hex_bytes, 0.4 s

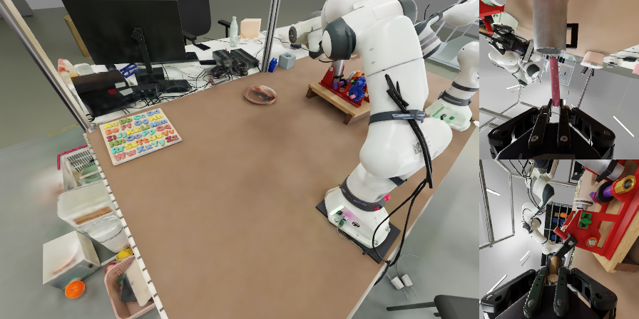R 830 432 999, -69 3 -73, -11 98 14, 20. L 558 296 1205, 84 -1 54, -52 28 81, 19. Camera 669, 5 76 65, 100 -7 0

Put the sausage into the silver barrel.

800800800800800800FF68FB7897FF800800800FFF
